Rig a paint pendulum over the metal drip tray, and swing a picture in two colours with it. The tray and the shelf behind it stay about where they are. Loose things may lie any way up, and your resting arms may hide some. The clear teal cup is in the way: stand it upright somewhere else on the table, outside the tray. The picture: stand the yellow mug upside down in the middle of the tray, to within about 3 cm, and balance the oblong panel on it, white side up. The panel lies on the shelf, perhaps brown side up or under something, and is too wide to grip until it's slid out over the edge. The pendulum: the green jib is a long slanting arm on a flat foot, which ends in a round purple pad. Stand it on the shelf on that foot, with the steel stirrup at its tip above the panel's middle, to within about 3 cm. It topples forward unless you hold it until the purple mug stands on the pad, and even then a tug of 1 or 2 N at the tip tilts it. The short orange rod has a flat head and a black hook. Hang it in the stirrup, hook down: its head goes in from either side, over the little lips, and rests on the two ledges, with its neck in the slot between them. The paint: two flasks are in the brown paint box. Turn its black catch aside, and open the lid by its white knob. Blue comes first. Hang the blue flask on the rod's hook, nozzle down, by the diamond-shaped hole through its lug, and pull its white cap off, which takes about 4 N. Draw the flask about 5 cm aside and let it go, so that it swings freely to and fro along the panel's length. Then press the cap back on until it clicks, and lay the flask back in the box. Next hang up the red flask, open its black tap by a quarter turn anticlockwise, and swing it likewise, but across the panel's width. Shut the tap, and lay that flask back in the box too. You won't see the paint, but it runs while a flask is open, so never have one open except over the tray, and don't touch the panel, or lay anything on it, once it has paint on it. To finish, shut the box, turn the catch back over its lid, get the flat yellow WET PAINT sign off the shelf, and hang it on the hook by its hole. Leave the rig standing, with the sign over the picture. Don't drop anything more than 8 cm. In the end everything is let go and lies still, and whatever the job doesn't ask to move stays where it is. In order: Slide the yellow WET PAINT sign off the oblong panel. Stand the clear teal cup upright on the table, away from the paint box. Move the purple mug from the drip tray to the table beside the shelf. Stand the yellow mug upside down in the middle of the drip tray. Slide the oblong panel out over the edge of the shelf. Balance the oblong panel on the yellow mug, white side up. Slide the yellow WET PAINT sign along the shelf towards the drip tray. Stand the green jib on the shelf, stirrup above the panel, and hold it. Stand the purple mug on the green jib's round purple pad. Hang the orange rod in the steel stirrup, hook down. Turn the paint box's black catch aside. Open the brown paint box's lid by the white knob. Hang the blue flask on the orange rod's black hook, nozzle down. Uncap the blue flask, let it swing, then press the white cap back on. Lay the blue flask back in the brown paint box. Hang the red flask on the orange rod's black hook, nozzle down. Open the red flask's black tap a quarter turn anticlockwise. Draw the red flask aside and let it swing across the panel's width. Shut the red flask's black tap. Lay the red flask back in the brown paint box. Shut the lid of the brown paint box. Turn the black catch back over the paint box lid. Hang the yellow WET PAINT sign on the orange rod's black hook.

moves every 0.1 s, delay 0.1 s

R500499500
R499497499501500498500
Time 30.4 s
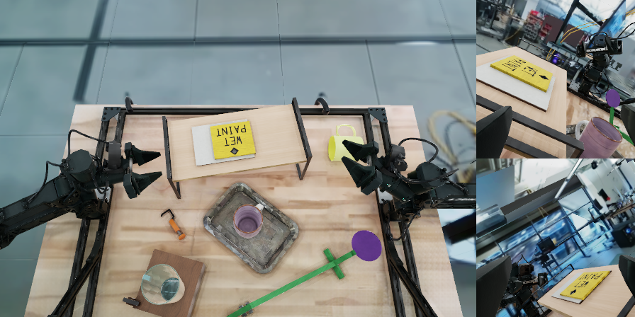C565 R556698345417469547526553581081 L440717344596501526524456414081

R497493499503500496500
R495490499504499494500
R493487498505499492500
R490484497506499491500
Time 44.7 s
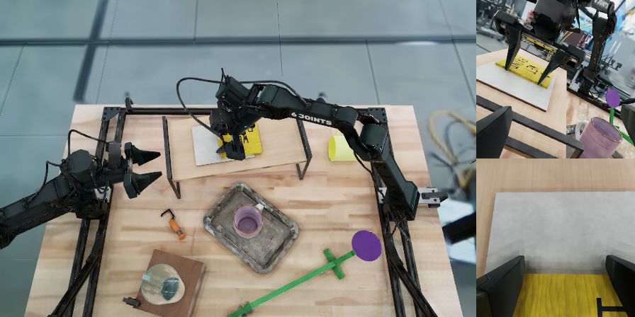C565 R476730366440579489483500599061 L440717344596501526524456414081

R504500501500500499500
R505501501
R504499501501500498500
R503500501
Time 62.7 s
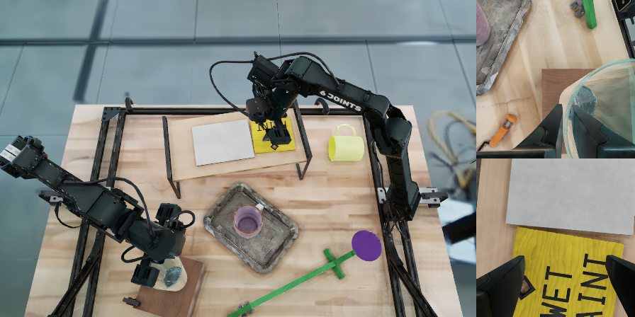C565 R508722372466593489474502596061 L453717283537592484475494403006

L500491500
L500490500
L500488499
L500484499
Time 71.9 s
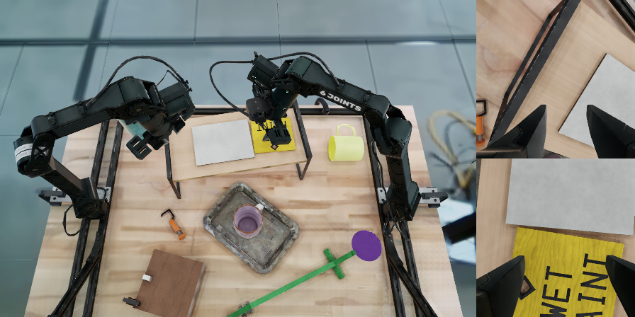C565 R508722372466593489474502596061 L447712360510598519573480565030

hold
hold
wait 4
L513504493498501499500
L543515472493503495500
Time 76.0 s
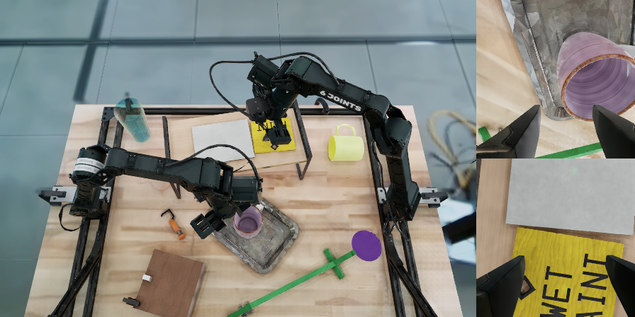C565 R508722372466593489474502596061 L489737308519597484578495563039

L503512497
L503512497499498500500
L504513497499497500500
L504514496
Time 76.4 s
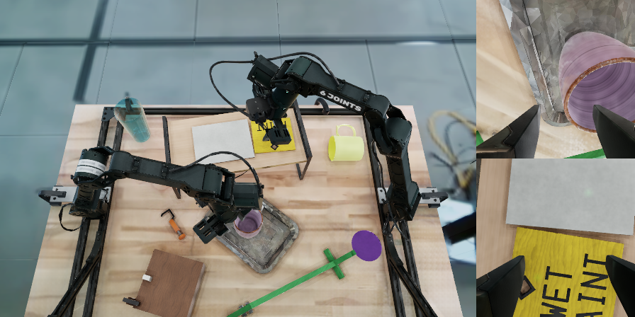C565 R508722372466593489474502596061 L490742307519597484575496566039

L504514497
L503512498500499500500
L502508499
L502507499
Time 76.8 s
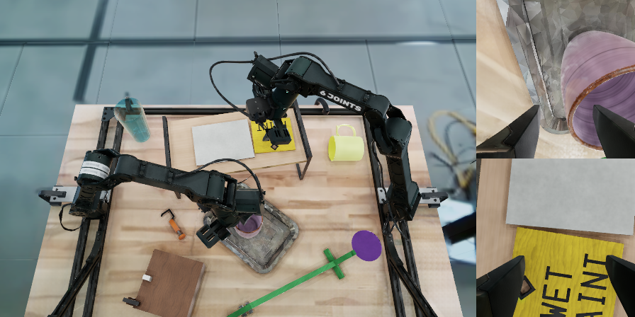C565 R508722372466593489474502596061 L491747306520597484574496567039

L502508499
L502506499
L501502499500500500460
L501500500500500500460
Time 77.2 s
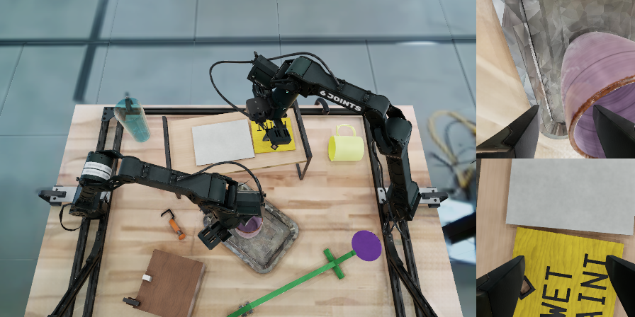C565 R508722372466593489474502596061 L491749306520597484574496567032

L501500501500500500474
L500500500500500500492
L500500500500500500492
L500500500500500500492
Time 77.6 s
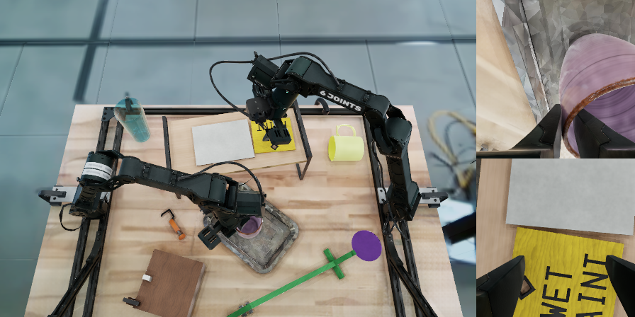C565 R508722372466593489474502596061 L491749306519597484574496567008

L500497500
L500495500
L500491500
L501487499
L501484500
L500483500
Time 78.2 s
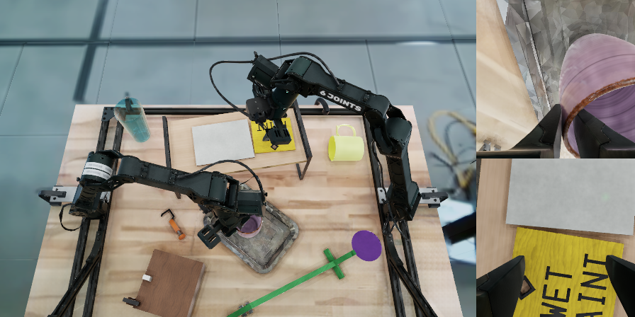C565 R508722372466593489474502596061 L491746306518597485574497567008

L500483500
L500487500
L501492500
L500497500
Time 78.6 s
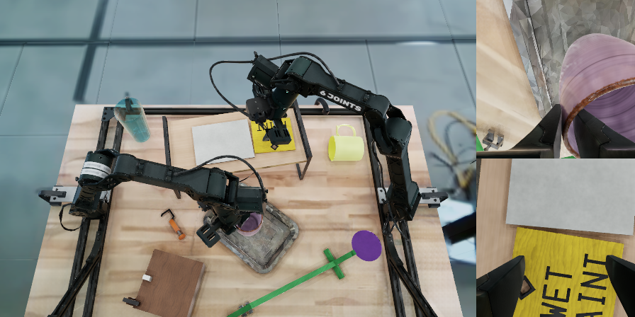C565 R508722372466593489474502596061 L491741306518597484574497567008

L501498500
hold
L500498501
L500498501
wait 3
L498498499
L490494498500498500492
L479488497500497501492
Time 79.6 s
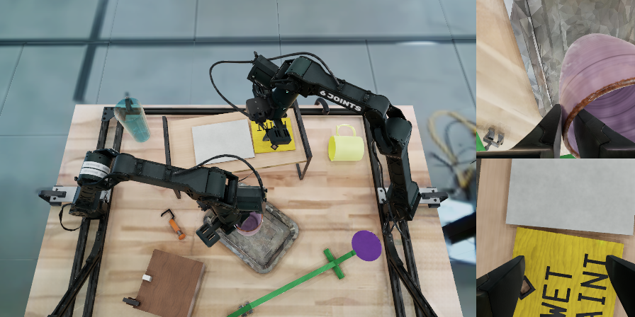C565 R508722372466593489474502596061 L491740305519597484574496567008

L467483495500497502492
L458479496500496502492
L450478496501495502492
L443479498501494502492
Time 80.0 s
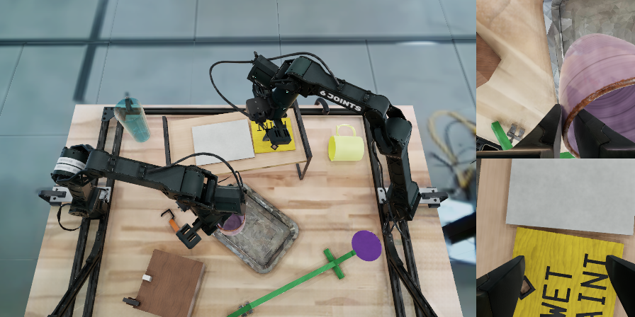C565 R508722372466593489474502596061 L474731304518597486570497571008

L437483499500494502492
L434488502500494503492
L433493505501494503492
L434498508501494502492
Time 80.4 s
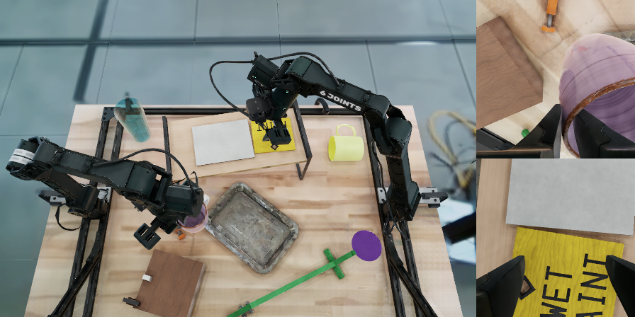C565 R508722372466593489474502596061 L449724304516598489564498577008

L438504510501494502492
L443509511501494502492
L450512511501494502492
L458513511501495501492
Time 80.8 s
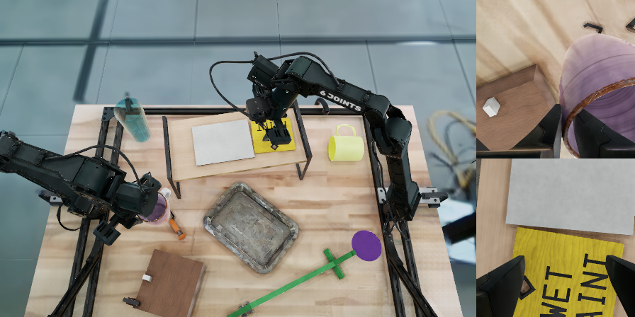C565 R508722372466593489474502596061 L425726308515598492558498582008

L467512509500496501492
L476510507
L486506505
L495503502
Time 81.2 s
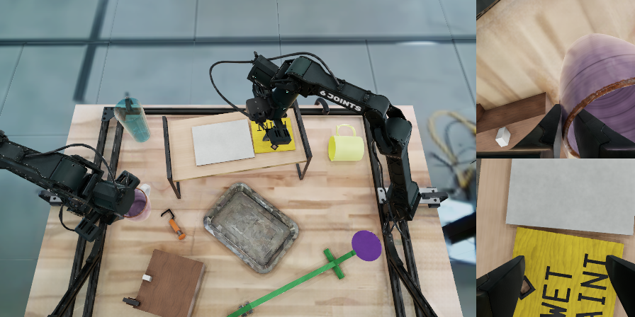C565 R508722372466593489474502596061 L415730311515599493554498584008

hold
hold
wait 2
L501500501
L502502504501499501492
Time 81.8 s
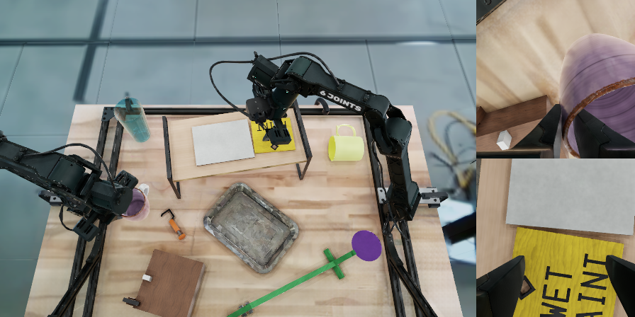C565 R508722372466593489474502596061 L415730311515599492554498584008

L505503509
L508504514
L509506519501500501492
L509507522
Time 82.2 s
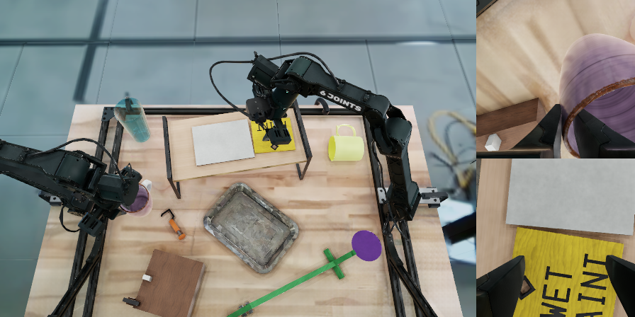C565 R508722372466593489474502596061 L417732317514599493554498584008

L508508526500500502492
L507509530
L505510532
L502510534499499500492
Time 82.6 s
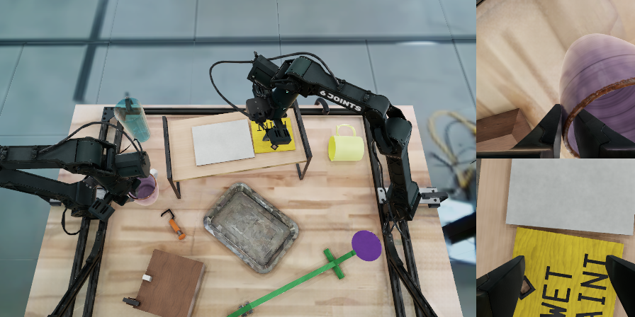C565 R508722372466593489474502596061 L420735328512599492553500585008

L498510534
L495509533498499499492
L493509532
L491509530498499498492
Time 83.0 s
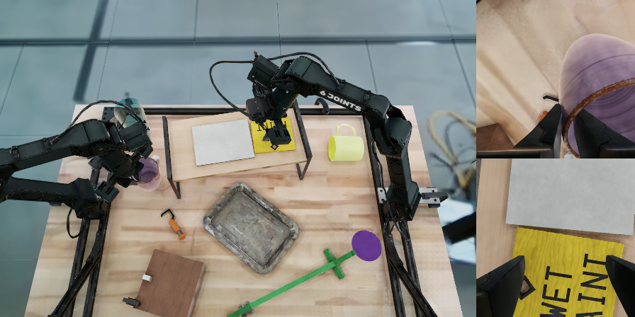C565 R508722372466593489474502596061 L419738339513599490552502585008

L489508526
L489507522499499497492
L491505518
L492504513
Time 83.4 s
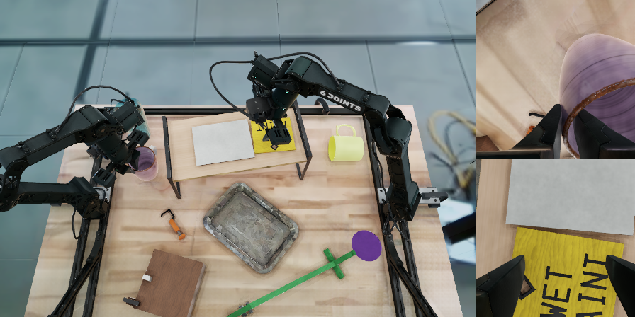C565 R508722372466593489474502596061 L415742349516598487551503586008

L496502507
L498501503
hold
hold
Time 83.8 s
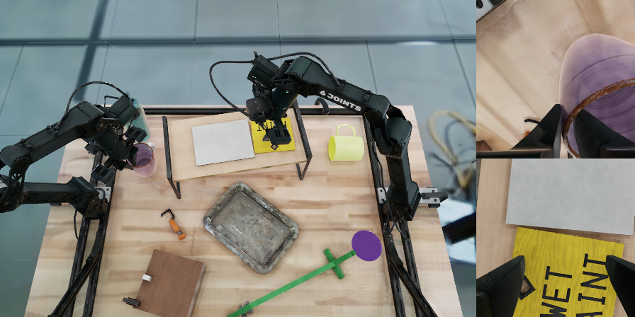C565 R508722372466593489474502596061 L413742352517598487551503586008

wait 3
L500502500499501499492
L500505500
L500508499499503499492
L499511500499505499492
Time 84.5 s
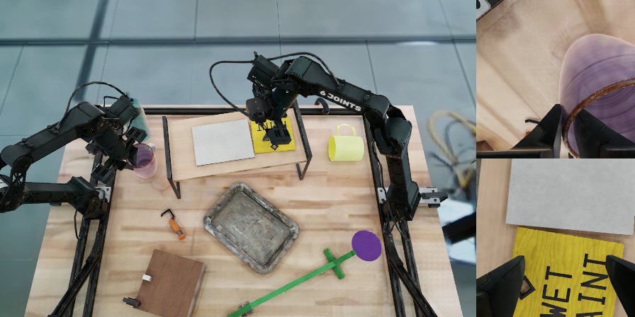C565 R508722372466593489474502596061 L413744352517597486552503585008

L499513500498505499492
L500513500498504499492
L500510500
L500508500
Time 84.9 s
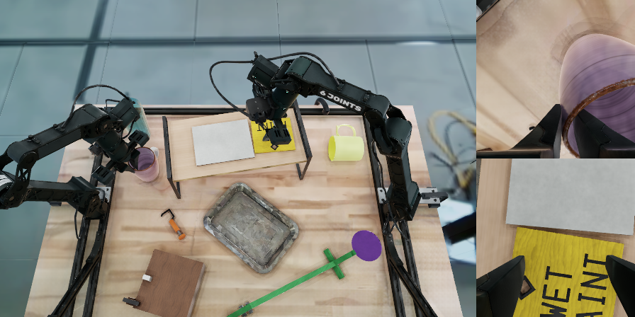C565 R508722372466593489474502596061 L413748351518597482557504582008

L500504500
L499503499
L499502499500501501525
L499501499500500501525
